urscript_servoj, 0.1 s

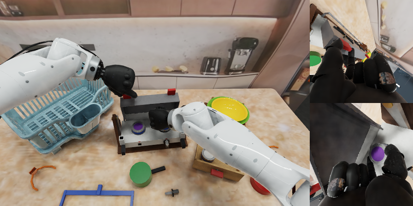R joints -50 -62 33 -82 -131 -34 -9, 553 -41 119, 53 -27 -81, -30 -95 12, 52, tips -18 -121 191, -15 -179 190, -10 -140 106, 3 -137 95, 18 -130 87. L joints 13 -51 -11 -66 103 -44 50, 558 107 265, 15 2 -99, 13 -99 0, 27, tips -4 135 182, -4 174 179, -15 141 92, 4 140 85, 17 139 82. Camera 92 -13 692, 70 2 -71, 2 -100 -1
servoj([-0.8643, -1.0817, 0.5743, -1.4376, -2.2890, -0.6014, -0.1540]) # right
rq_move(111) # right
set_thumb([-0.018, -0.121, 0.191]) # right
set_index([-0.015, -0.179, 0.190]) # right
set_middle([-0.010, -0.140, 0.106]) # right
set_ring([0.003, -0.137, 0.095]) # right
set_little([0.018, -0.130, 0.087]) # right
servoj([0.2269, -0.8983, -0.1899, -1.1576, 1.7909, -0.7735, 0.8656]) # left
rq_move(182) # left
set_thumb([-0.004, 0.135, 0.182]) # left
set_index([-0.004, 0.174, 0.179]) # left
set_middle([-0.015, 0.141, 0.092]) # left
set_ring([0.004, 0.140, 0.085]) # left
set_little([0.017, 0.139, 0.082]) # left

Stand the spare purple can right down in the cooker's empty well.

servoj([-0.8632, -1.0840, 0.5715, -1.4255, -2.2922, -0.5930, -0.1597]) # right
rq_move(123) # right
rq_move(255) # left
